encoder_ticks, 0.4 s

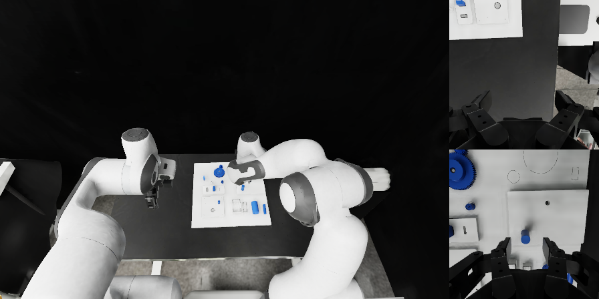R joints -2 17 16 -128 -12 145 -22, 533 -111 100, 3 -2 -100, 1 -100 2, 43. L joints 0 -40 -1 -153 0 112 45, 331 247 307, -2 1 -100, -100 1 2, 85. Camera -111 21 1093, 65 -3 -76, -2 -100 2
2025,2246,2235,591,1915,3703,1798,43,2046,1594,2038,312,2049,3321,2559,85

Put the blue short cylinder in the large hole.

2019,2281,2238,601,1922,3714,1783,43,2046,1594,2038,312,2049,3321,2559,85
